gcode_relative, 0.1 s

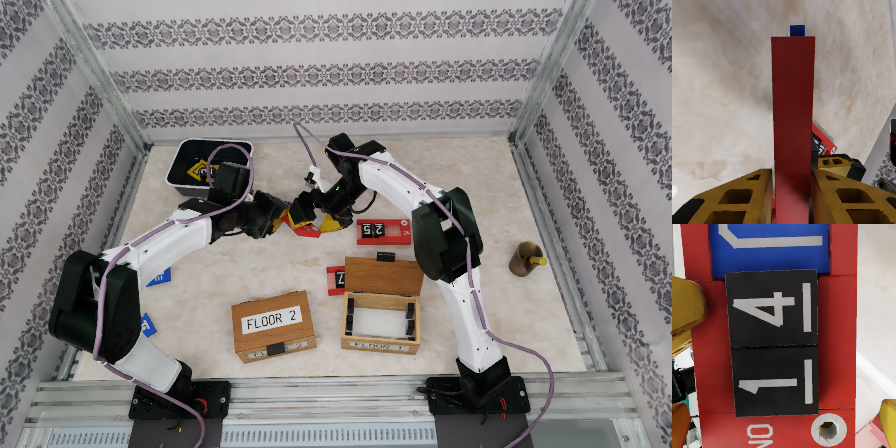R 350 38 119, -24 68 -69, 33 -61 -72, 91. L 373 102 133, 48 -50 -72, 51 -51 69, 16. Camera -167 -41 893, 56 2 -83, -1 -100 -3

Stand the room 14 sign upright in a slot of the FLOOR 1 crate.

T1 G91 G1 X-0.2 Y-0.3 Z-0.5 A0.0 B0.0 C0.0 S90.7
T2 G91 G1 X0.0 Y0.0 Z0.0 A0.0 B0.0 C0.0 S0.0
